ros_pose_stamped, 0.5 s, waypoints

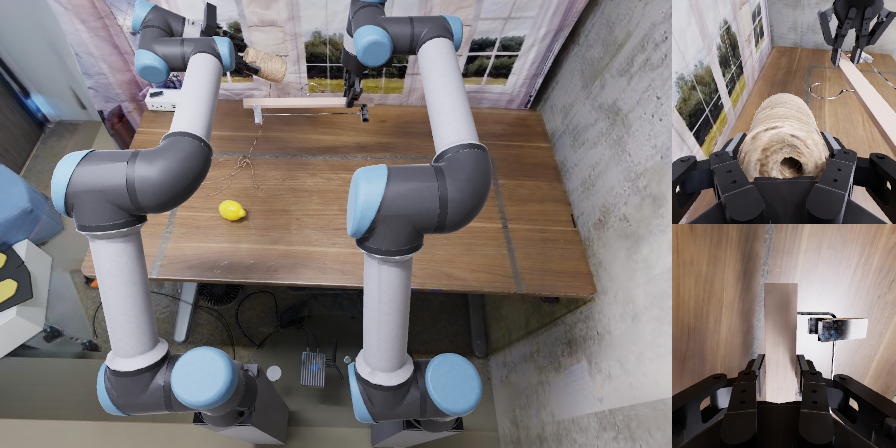R 712 -31 313, -2 12 -99, -98 -17 0, 27. L 800 229 354, 15 -84 -52, -98 -17 0, 64. Camera -152 -6 1080, 52 0 -86, 2 -100 1
right_pose: {position: {x: 0.7124, y: -0.0307, z: 0.3133}, orientation: {x: -0.765, y: 0.641, z: 0.046, w: 0.039}}
right_gripper: {position: 0.0272}
left_pose: {position: {x: 0.8000, y: 0.2290, z: 0.3536}, orientation: {x: 0.668, y: -0.559, z: 0.375, w: 0.318}}
left_gripper: {position: 0.0639}

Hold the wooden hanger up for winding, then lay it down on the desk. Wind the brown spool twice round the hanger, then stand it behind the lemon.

right_pose: {position: {x: 0.7169, y: -0.0271, z: 0.3166}, orientation: {x: -0.765, y: 0.641, z: 0.047, w: 0.039}}
right_gripper: {position: 0.0003}
left_pose: {position: {x: 0.8049, y: 0.2314, z: 0.3561}, orientation: {x: 0.664, y: -0.556, z: 0.381, w: 0.322}}
left_gripper: {position: 0.0244}
